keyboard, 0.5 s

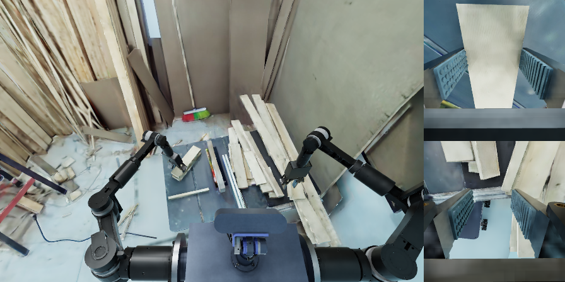R 369 1052 534, 0 100 -1, 99 1 14, 45. L -233 1175 724, 9 98 15, -85 0 53, 60. Camera 1237, -2 78 62, 100 3 0

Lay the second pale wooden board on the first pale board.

R> d26 f25 w5 e16 x6 L> f19 s2 x11
